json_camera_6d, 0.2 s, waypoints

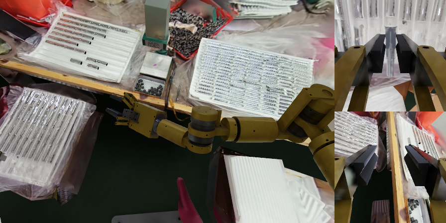R -192 -27 821, -73 -30 61, 30 -95 -10, 39. L -692 189 971, -4 41 91, 98 18 -4, 15. Camera 915, 5 -41 -91
{"right": {"position": [-0.192, -0.027, 0.821], "rotation": [-0.612, -0.109, -0.784, 0.298, -0.949, -0.101], "gripper": 0.039}, "left": {"position": [-0.692, 0.189, 0.971], "rotation": [0.177, -0.896, 0.408, 0.983, 0.177, -0.038], "gripper": 0.015}}

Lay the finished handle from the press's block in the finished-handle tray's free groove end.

{"right": {"position": [-0.162, -0.068, 0.846], "rotation": [-0.494, -0.470, -0.732, 0.515, -0.836, 0.189], "gripper": 0.040}, "left": {"position": [-0.692, 0.189, 0.971], "rotation": [0.177, -0.896, 0.408, 0.983, 0.177, -0.038], "gripper": 0.000}}
